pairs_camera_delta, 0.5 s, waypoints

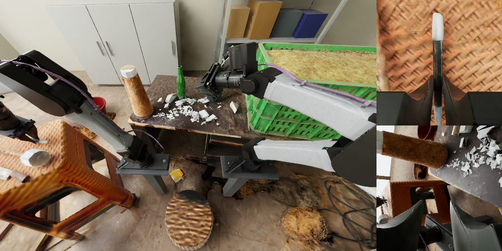R 48 -158 543, -61 -25 75, 65 38 65, 36. L -623 56 519, -39 54 75, 20 -74 64, 12. Camera 562, -2 -65 -76

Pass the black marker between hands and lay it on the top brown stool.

R: position x=+0 y=+0 z=+0 rotation rx=-0.3 ry=+0.0 rz=+0.3 grip=+1 | L: position x=+1 y=-11 z=-14 rotation rx=+0.1 ry=+0.3 rz=-0.1 grip=+16
